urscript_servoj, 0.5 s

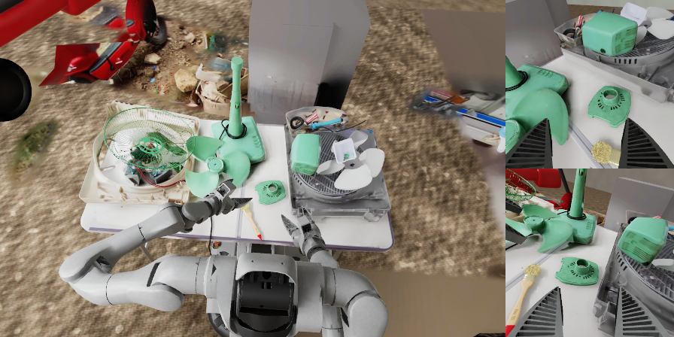R joints -143 -4 -14 -165 -33 -43 25, 357 -112 157, 81 26 -52, 41 -90 18, 78. L joints 108 73 -5 -151 -69 44 21, 440 109 163, 67 -42 -62, -63 -76 -17, 102. Camera -179 27 1293, 54 3 -84, 8 -100 2
servoj([-2.5039, -0.0745, -0.2396, -2.8798, -0.5844, -0.7490, 0.4398]) # right
rq_move(90) # right
servoj([1.8803, 1.2777, -0.0821, -2.6417, -1.2082, 0.7697, 0.3654]) # left
rq_move(39) # left

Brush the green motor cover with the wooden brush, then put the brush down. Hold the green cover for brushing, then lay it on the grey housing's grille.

servoj([-2.3667, -0.0886, -0.3540, -2.8040, -0.6622, -0.8741, 0.5377]) # right
rq_move(123) # right
servoj([1.2312, 1.1291, 0.4158, -2.4376, -1.0879, 0.9723, 0.0631]) # left
rq_move(57) # left
